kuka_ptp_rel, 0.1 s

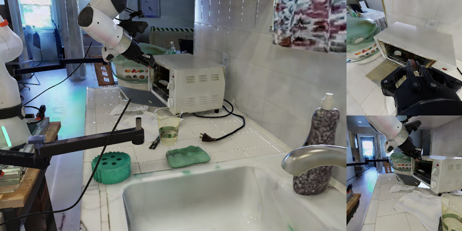R joints -15 -12 21 -147 110 153 53, 541 94 199, 68 46 -57, 57 -82 1, 25. Camera 366 -1060 429, 21 91 -36, 97 -22 0

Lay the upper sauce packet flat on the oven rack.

PTP_REL {A1 -0.11, A2 2.16, A3 -0.11, A4 0.44, A5 1.30, A6 -0.73, A7 -3.02}
GRIP(0.3)
